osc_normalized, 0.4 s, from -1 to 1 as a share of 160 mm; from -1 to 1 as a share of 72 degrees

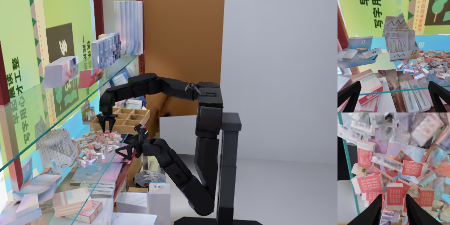R 664 -79 58, 2 18 -98, 100 -8 0, 35. L 496 280 142, 98 -15 -9, -15 -99 0, 99. Base. Camera 164 1639 806, 9 -94 -34, -100 -9 0

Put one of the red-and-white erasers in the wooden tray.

[0.013, -0.006, -0.003, -0.002, -0.007, -0.001, 0.29, 0.000, 0.000, 0.000, 0.000, 0.000, 0.000, -0.99, 0.000, 0.000, 0.000]
